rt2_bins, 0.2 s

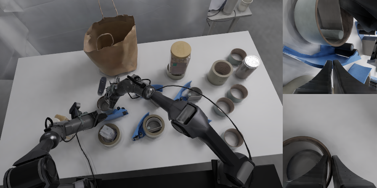R 405 191 53, 17 63 -76, 97 -26 1, 6. L 296 206 70, 40 -64 -66, 18 -65 74, 0. Camera 15 14 871, 42 1 -91, -11 -99 -6

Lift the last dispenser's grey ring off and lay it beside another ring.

0 130 127 128 128 128 128 255 128 128 128 128 127 127 255
